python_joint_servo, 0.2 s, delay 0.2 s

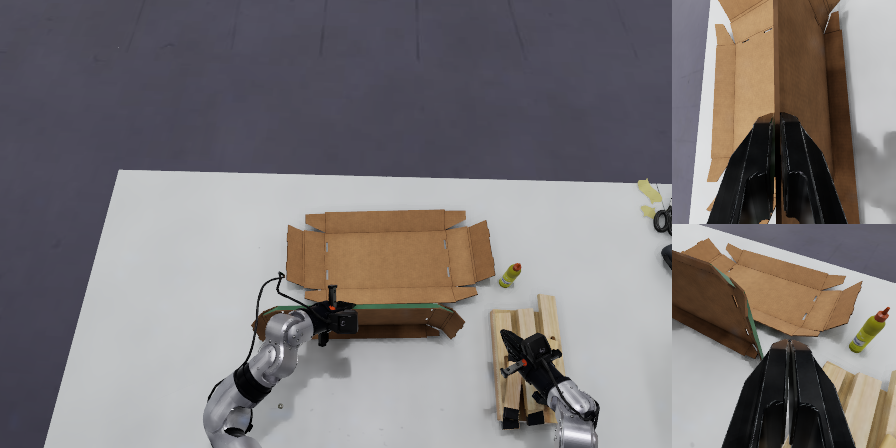R joints 12 -57 -40 -23 48 55 39, 283 -262 192, 81 40 -43, 44 -90 -1, 0. L joints -46 41 -29 -17 4 37 -61, 341 24 173, 43 -64 -64, -84 -1 -54, 2. Camera 42 37 1137, 45 2 -89, 1 -100 -2
right.servo_j([0.208, -0.990, -0.697, -0.407, 0.839, 0.959, 0.683])
right.gripper.move(0.000)
left.servo_j([-0.799, 0.712, -0.506, -0.303, 0.073, 0.643, -1.066])
left.gripper.move(0.002)

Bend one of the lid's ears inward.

left.servo_j([-0.577, 0.753, -0.542, -0.452, 0.232, 0.470, -0.825])
left.gripper.move(0.000)
